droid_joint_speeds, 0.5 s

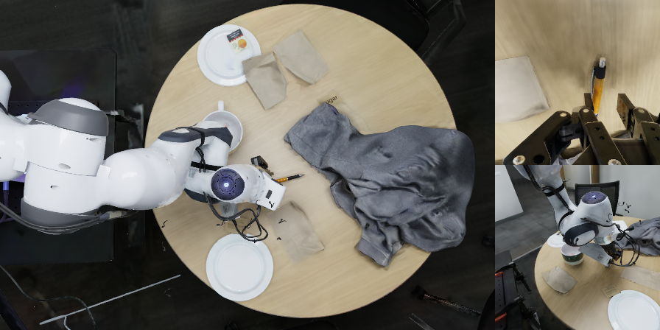R joints -28 46 15 -119 -5 181 -28, 622 -101 41, 32 9 -94, -23 97 1, 34. Camera 552 -211 1381, 0 12 -99, 100 -4 0

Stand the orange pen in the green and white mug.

[0.01, 0.06, -0.01, 0.04, 0.00, 0.02, -0.01, 0.62]
